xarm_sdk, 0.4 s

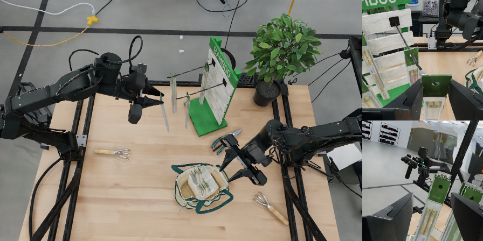R -127 -135 283, -67 74 2, 71 64 29, 36. L 91 76 356, 0 -91 -41, -100 0 0, 23. Camera -292 1 1032, 42 1 -91, 3 -100 0
right.set_servo_cartesian([-127.0, -135.2, 282.7, 86.7, -72.9, -134.8])
right.set_gripper_position(384)
left.set_servo_cartesian([91.3, 76.3, 356.1, 179.3, -65.6, -89.2])
left.set_gripper_position(246)

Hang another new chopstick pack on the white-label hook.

right.set_servo_cartesian([-118.0, -131.2, 242.4, 180.0, -83.0, -236.1])
right.set_gripper_position(388)
left.set_servo_cartesian([173.3, 89.5, 328.8, 179.0, -63.1, -66.5])
left.set_gripper_position(140)
